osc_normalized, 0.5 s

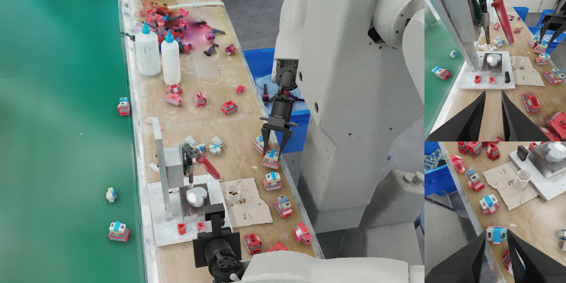R 188 -49 62, 28 54 -79, 88 -47 0, 37. L 414 218 105, 2 -87 -49, -100 -2 0, 29. Camera 523 835 1027, -13 -70 -71, -98 18 0

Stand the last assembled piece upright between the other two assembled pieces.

[-0.008, 0.012, -0.075, 0.001, 0.002, 0.001, 0.28, 0.000, 0.000, 0.000, 0.000, 0.000, 0.000, 0.36]
